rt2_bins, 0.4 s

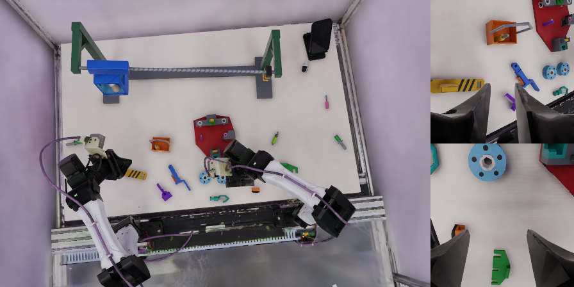R 180 -96 80, 1 32 -95, 100 -1 1, 69. L 240 293 184, 62 -48 -61, -19 -86 48, 27. Camera 40 21 1391, 19 -3 -98, -10 -99 1

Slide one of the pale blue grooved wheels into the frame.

0 125 143 127 142 128 130 50 128 128 128 128 128 128 174
